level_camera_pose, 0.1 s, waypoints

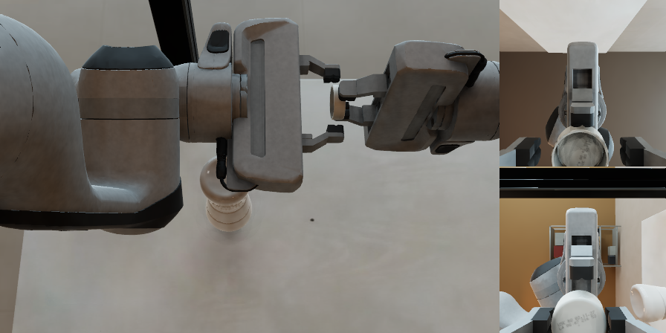R 107 628 314, -100 1 0, 1 100 0, 37. L 91 630 313, 100 1 0, 0 0 100, 60. Camera 915, 0 94 35, 100 0 0
R527657329400501500501600500037 L523657328600501500500500600060

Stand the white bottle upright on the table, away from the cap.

R527657328400500500500600500000 L522658328600501500500500600063
